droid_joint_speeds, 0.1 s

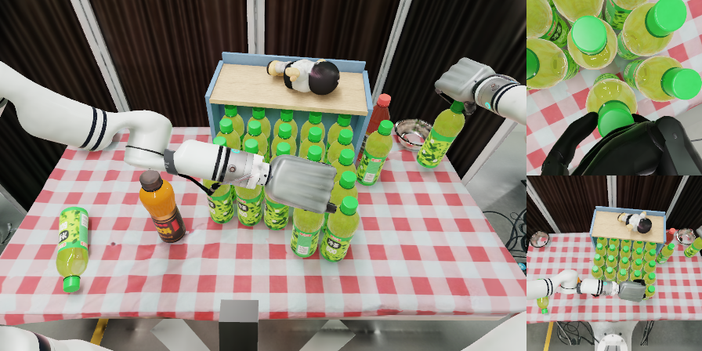R joints 71 -66 -40 -51 -61 42 1, 609 -446 242, 11 -19 -98, 88 48 0, 29, tips -33 98 110, -52 121 132, -44 85 76, -55 85 60, -71 83 44. L joints -73 -79 -21 -84 135 38 12, 340 -90 214, 15 -16 -98, -38 -92 9, 29, tips 27 97 111, 49 122 134, 51 84 90, 60 82 69, 72 87 49. Camera -20 -15 704, 64 3 -76, 5 -100 0

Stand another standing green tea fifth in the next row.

[0.35, 0.74, -0.14, -0.96, -0.47, 0.55, -0.12, 1.00, 0.000, 0.000, 0.000, 0.000, 0.000, 0.000, 0.000, 0.000, 0.000, 0.000, 0.000, 0.000, 0.000, 0.000, 0.000, -0.12, -0.15, 0.09, 0.36, 0.05, 0.16, -0.15, 1.00, 0.000, 0.000, 0.000, 0.000, 0.000, 0.000, 0.000, 0.000, 0.000, 0.000, 0.000, 0.000, 0.000, 0.000, 0.000]
